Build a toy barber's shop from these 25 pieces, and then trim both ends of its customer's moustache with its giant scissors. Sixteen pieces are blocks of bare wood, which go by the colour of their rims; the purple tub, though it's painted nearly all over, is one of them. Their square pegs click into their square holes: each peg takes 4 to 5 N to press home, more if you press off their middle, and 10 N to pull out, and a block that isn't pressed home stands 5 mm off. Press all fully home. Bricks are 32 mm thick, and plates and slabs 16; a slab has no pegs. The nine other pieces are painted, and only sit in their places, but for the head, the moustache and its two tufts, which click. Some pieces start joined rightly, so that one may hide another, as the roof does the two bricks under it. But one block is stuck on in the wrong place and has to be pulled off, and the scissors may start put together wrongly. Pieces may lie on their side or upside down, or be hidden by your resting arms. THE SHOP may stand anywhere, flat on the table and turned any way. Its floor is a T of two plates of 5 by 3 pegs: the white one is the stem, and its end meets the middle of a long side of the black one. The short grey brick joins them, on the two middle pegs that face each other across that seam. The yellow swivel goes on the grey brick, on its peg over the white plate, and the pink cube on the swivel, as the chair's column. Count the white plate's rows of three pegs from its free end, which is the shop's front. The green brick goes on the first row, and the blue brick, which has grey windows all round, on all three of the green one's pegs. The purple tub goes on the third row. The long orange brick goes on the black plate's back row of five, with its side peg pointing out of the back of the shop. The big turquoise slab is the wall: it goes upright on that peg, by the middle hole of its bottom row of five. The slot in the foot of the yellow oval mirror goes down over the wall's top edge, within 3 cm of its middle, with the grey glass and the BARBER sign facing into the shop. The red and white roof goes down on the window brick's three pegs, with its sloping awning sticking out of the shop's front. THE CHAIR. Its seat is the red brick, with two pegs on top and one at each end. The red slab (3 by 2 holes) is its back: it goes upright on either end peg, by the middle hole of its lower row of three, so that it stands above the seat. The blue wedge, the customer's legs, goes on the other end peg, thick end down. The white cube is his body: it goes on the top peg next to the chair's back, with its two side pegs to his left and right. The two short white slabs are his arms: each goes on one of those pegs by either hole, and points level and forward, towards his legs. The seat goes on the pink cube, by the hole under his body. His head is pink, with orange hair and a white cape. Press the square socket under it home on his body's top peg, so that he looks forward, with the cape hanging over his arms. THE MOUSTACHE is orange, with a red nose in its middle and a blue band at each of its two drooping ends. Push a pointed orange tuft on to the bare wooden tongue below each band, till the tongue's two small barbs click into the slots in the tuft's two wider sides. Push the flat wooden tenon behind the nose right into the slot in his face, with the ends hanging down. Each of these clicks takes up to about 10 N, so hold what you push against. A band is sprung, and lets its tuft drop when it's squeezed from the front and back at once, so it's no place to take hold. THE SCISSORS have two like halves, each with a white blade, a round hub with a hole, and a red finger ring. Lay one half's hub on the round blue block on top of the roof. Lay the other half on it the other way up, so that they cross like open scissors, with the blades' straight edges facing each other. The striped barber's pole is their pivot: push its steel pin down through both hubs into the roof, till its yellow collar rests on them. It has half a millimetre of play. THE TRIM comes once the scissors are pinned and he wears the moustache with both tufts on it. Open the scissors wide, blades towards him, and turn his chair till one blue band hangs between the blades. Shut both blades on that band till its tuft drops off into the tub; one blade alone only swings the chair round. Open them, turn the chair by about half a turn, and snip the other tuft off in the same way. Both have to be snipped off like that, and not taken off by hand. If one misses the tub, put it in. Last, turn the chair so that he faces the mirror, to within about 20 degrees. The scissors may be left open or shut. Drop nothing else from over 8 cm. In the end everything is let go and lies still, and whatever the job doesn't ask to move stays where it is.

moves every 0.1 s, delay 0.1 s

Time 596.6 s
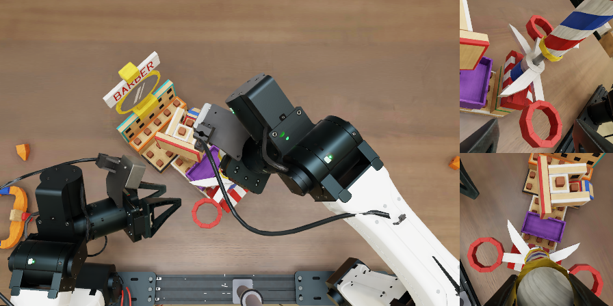C572 R502654299456586525545497589036 L477672286581545538559442443054

hold
R502498498498500500490
R505497497496500499490
R506496496495500499490
R505498495495499499490
R504502496495499498490
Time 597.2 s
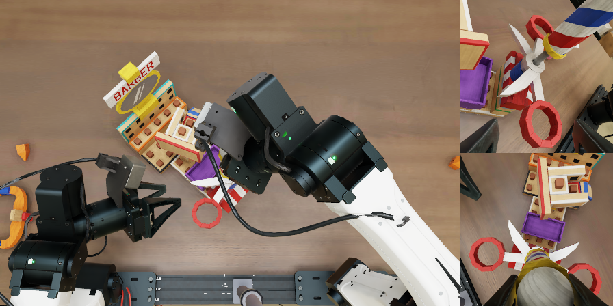C572 R502653299455586525545497589036 L477672286581545538559442443054

R503505496495499498490
R502504497495499498490
R501504499498499499490
R499504502500499500490
R499505502
R499505502
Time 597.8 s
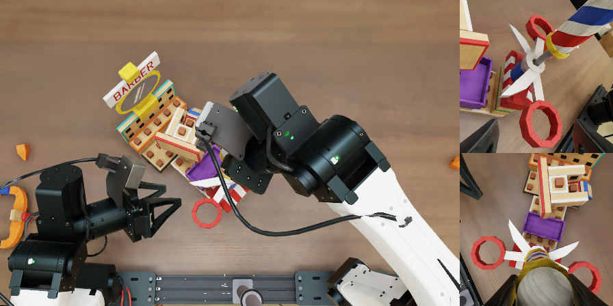C572 R502652299455586525545497589036 L477672286581545538559442443054

R500504500
R501503500
R501503500
R502503500
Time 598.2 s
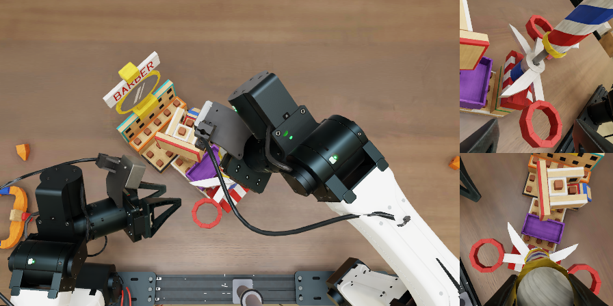C572 R502653299455586526545497589036 L477672286581545538559442443054

R502503499
R502503499
R502504499
R502503500
R502503499
R501503499
R501503499
R502504500
R503504500
R503505500498499498490
R503505500498499498490
R503505500498499498490
R503505500498499498490
R503505499498499498490
R503505499498499498490
R503505499498499498490
R502505499498499498490
R502505499498499498490
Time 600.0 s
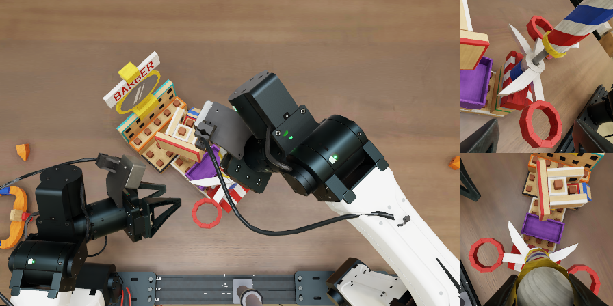C572 R502653299455586526545497589036 L477672286581545538559442443054

R502505499498499498490
R502505499498499498490
R502505499498499498490
R502505499
R502504499
R502504499
R501504500
